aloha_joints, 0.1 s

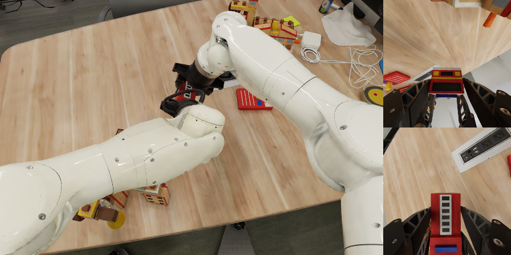R joints -4 -61 2 -51 159 40 -53, 628 -146 178, 32 28 -90, -34 -86 -38, 54. L joints 2 -95 19 -67 61 -24 -61, 583 -125 174, 77 -1 -64, 33 87 38, 64. Camera 171 -46 744, 50 -12 -86, -24 -97 0
[0.036, -1.654, 0.339, -1.163, 1.071, -0.418, -1.062, 0.72, -0.078, -1.070, 0.037, -0.894, 2.768, 0.699, -0.929, 0.60]

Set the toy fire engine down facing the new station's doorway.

[0.036, -1.654, 0.339, -1.163, 1.071, -0.418, -1.061, 0.73, -0.077, -1.068, 0.038, -0.902, 2.770, 0.696, -0.930, 0.14]
